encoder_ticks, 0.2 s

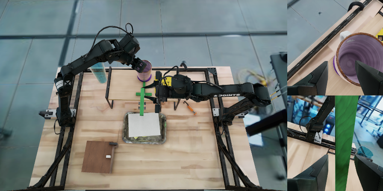R joints -5 82 63 4 1 -23, 55 0 309, 13 96 -23, 92 -3 38, 32. L joints 27 115 125 -67 -10 -16, 250 39 281, 41 -42 -81, -69 -72 3, 34. Camera -300 -7 1038, 42 1 -91, 0 -100 -1
1993,2980,2763,2097,2065,1785,32,2351,3354,3472,1290,1938,1866,34

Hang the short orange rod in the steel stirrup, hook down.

1993,2980,2764,2097,2065,1785,36,2351,3354,3472,1290,1938,1866,35
